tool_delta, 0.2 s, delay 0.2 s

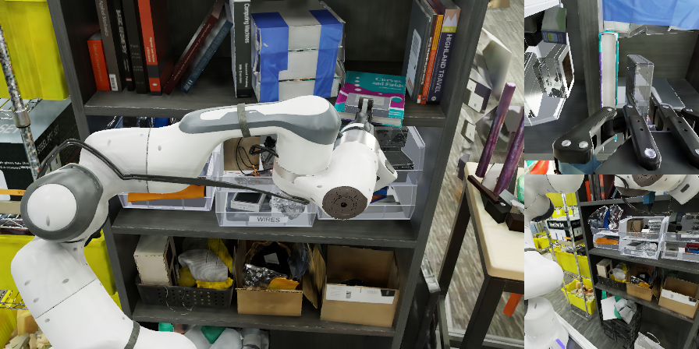R 227 468 940, 29 -1 96, 0 -100 -1, 19. Camera 1285, 0 56 83, 100 0 0

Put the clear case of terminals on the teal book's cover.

R501489506498500499481
